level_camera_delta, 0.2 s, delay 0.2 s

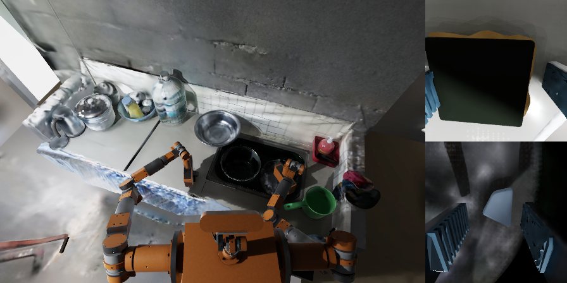R 406 1411 585, 9 99 -8, 38 -11 -92, 45. L -162 1329 612, 0 100 -1, 4 -1 -100, 76. Camera 1493, -2 83 56, 100 2 0

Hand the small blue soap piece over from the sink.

R501509500500500500499 L500500503500500500512
